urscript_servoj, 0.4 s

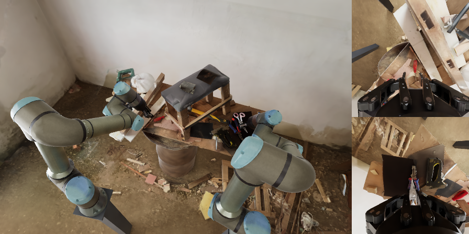R joints 71 -80 123 -152 -69 -44, 579 -360 112, 39 25 -88, -49 87 3, 20. L joints 64 -79 119 -152 -103 28, 544 216 130, 23 -35 -91, 83 55 0, 41. Camera -223 -98 1231, 57 11 -81, 19 -98 0
servoj([1.2311, -1.3911, 2.1491, -2.6573, -1.2016, -0.7659]) # right
rq_move(197) # right
servoj([1.1176, -1.3815, 2.0732, -2.6522, -1.7977, 0.4962]) # left
rq_move(136) # left

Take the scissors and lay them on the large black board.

servoj([1.2466, -1.1896, 2.0192, -2.7791, -1.2487, -0.6151]) # right
rq_move(255) # right
servoj([1.1194, -1.1979, 2.0446, -2.8137, -1.7852, 0.4646]) # left
rq_move(137) # left
